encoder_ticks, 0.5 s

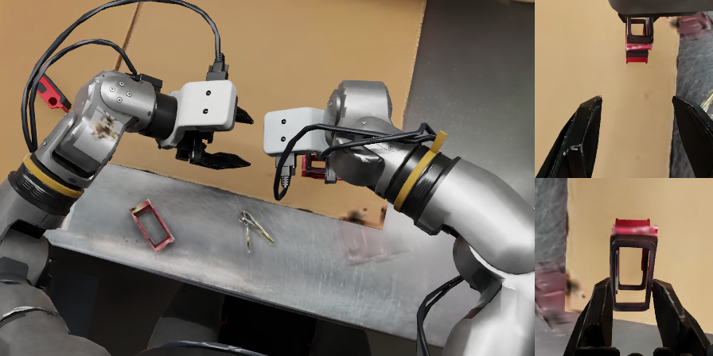R joints -83 -27 79 13 12 51 69, 299 -42 54, -2 0 -100, 99 16 -2, 27. L joints -36 50 -23 -3 -18 33 -69, 290 73 86, 11 -77 -63, -99 -15 1, 49. Camera 103 4 721, 23 5 -97, 21 -98 0
1109,1736,2943,2200,2179,2632,2835,27,1639,2611,1785,2012,1848,2418,1262,49

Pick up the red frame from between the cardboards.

1096,1728,2940,2187,2183,2642,2847,50,1744,2655,1846,1903,1820,2459,1314,81
